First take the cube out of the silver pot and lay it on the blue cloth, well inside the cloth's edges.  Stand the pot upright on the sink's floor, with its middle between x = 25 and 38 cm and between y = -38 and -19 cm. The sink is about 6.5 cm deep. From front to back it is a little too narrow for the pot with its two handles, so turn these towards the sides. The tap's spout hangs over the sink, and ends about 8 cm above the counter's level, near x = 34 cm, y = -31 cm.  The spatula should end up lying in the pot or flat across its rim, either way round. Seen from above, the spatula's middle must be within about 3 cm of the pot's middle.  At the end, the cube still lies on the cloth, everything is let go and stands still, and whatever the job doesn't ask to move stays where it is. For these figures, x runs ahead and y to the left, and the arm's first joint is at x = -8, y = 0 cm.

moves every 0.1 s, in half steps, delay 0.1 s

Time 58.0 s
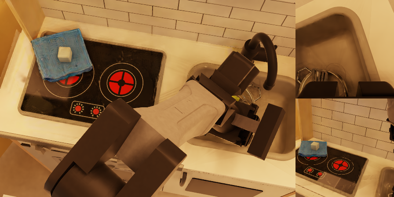C569 R541703311547588500457524413004

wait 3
R502500502502504500496
R499500504502508500496
R497500505500516500496
R496500507500524498496
R500498510500534498496
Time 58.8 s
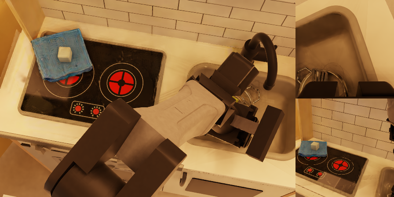C569 R540703310546589499454523414004

R505496513501542494496
R508498518499548494496
R508510512497552495496
R505522505495550497496
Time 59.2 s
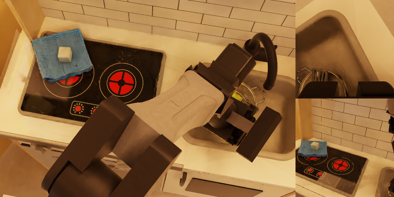C569 R540700313546589493440525424004

R501532496490546500496
R500532492490538500496
R501530494490532500496
R503528497490524498496
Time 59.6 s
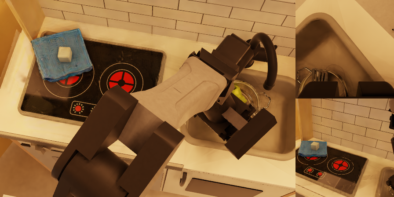C569 R540701313542589484426524437004

R504530499490520498496
R504534499490514498496
R504538499490510500496
R504532499490506498496
